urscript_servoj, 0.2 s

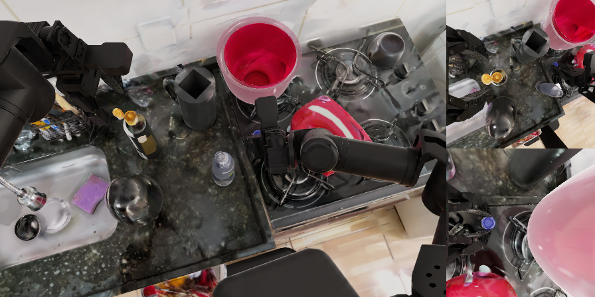R joints -48 -46 72 -109 -112 16 -72, 466 -152 152, 48 -6 -88, -12 -99 0, 29. L joints -115 36 -116 -72 35 6 -80, 545 173 404, -10 -23 -97, -92 39 0, 60. Camera 156 45 1170, 28 -8 -95, -28 -96 0
servoj([-0.8359, -0.8017, 1.2587, -1.9030, -1.9591, 0.2819, -1.2542]) # right
rq_move(177) # right
servoj([-2.0059, 0.6216, -2.0244, -1.2600, 0.6166, 0.1094, -1.4007]) # left
rq_move(93) # left

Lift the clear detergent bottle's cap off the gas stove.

servoj([-0.8386, -0.8042, 1.2559, -1.9083, -1.9639, 0.2837, -1.2589]) # right
rq_move(255) # right
